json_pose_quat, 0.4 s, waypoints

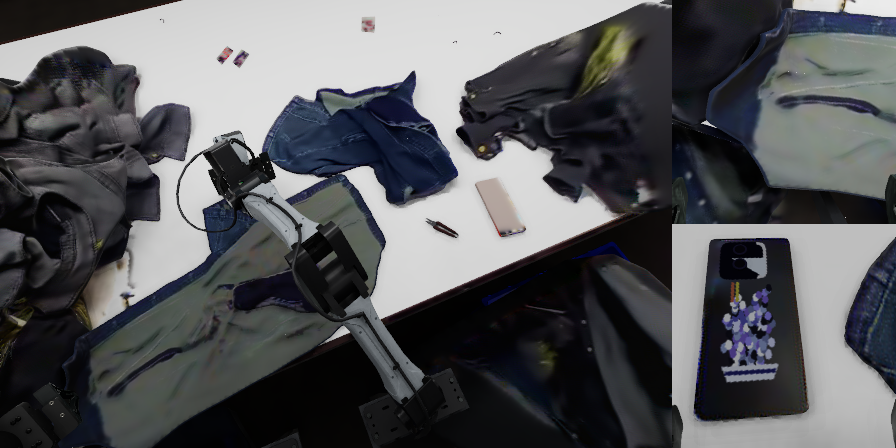R 646 9 63, 76 -5 -65, -2 -100 5, 97. L 189 378 250, 39 13 -91, 35 -94 1, 98. Camera 77 -30 826, 40 -15 -90, -35 -94 0
{"right": {"position": [0.646, 0.009, 0.063], "rotation": [0.029, 0.909, 0.002, 0.415], "gripper": 0.097}, "left": {"position": [0.189, 0.378, 0.250], "rotation": [0.031, -0.962, -0.174, -0.206], "gripper": 0.098}}

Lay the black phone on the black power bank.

{"right": {"position": [0.654, 0.025, 0.081], "rotation": [-0.004, 0.898, 0.011, 0.441], "gripper": 0.098}}
